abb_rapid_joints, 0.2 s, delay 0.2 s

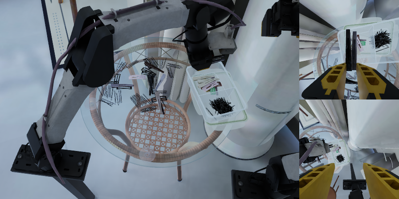R joints 16 78 99 -85 9 13, 275 -255 309, 46 -2 -89, 2 -100 3, 60. L joints -51 130 125 -66 2 26, 322 -95 134, 19 -26 -95, -96 -24 -12, 19. Camera -199 1 695, 54 7 -84, 12 -99 0
T_ROB_R: MoveAbsJ [16.3,78.4,99.1,-85.0,8.8,13.2], vmax, fine, tool0;
T_ROB_R: g_MoveTo 60.5;
T_ROB_L: MoveAbsJ [-51.0,130.5,125.5,-66.4,1.6,25.8], vmax, fine, tool0;
T_ROB_L: g_MoveTo 18.7;

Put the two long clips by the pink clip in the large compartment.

T_ROB_R: g_MoveTo 60.1;
T_ROB_L: MoveAbsJ [-52.7,138.1,124.7,-61.6,0.2,21.1], vmax, fine, tool0;
T_ROB_L: g_MoveTo 15.3;
